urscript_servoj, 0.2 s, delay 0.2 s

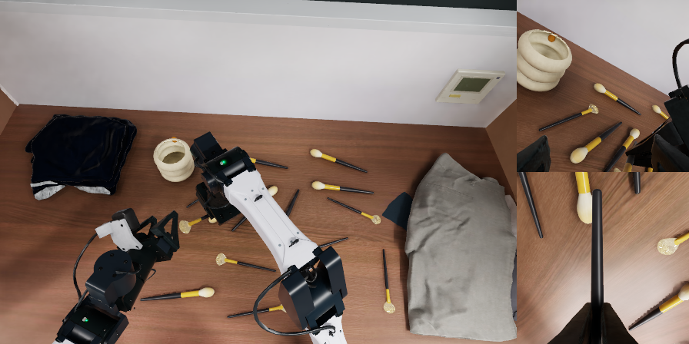R joints 37 128 124 -77 -12 89, 352 61 152, -1 26 -97, -78 -61 -16, 6. L joints -22 46 23 6 -10 -38, 304 161 217, 94 -19 -29, 1 -83 56, 63. Camera 65 -45 903, 47 0 -88, 5 -100 2
servoj([0.6484, 2.2262, 2.1612, -1.3505, -0.2082, 1.5574]) # right
rq_move(237) # right
servoj([-0.3861, 0.7978, 0.4056, 0.1001, -0.1709, -0.6717]) # left
rq_move(78) # left

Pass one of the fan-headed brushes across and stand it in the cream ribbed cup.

servoj([0.6308, 2.2582, 2.2152, -1.3993, -0.2402, 1.6544]) # right
rq_move(255) # right
servoj([-0.6608, 0.7666, 0.2179, 0.3017, -0.4907, -0.9336]) # left
rq_move(76) # left
